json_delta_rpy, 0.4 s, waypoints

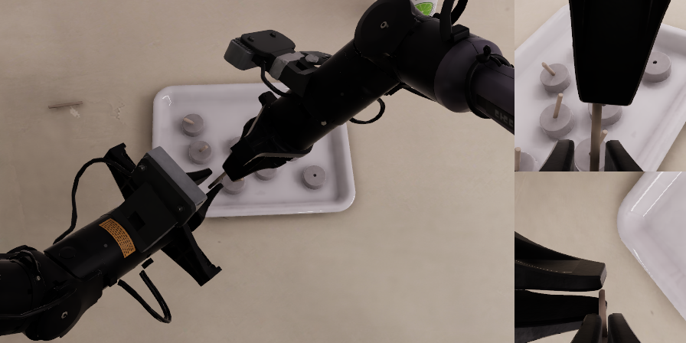R 277 16 130, -25 64 -73, 63 -47 -62, 2. L 260 51 108, 68 -55 -49, -71 -65 -25, 16. Camera 6 -1 696, 42 -1 -91, 4 -100 3

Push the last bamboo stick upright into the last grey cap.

{"right": {"position": {"x": 7.4, "y": -37.5, "z": -15.6}, "rotation": {"roll": -14.2, "pitch": -8.5, "yaw": -5.2}, "grip": 0.00}, "left": {"position": {"x": 74.9, "y": 58.3, "z": -15.1}, "rotation": {"roll": 14.7, "pitch": 8.2, "yaw": 5.2}, "grip": 0.17}}
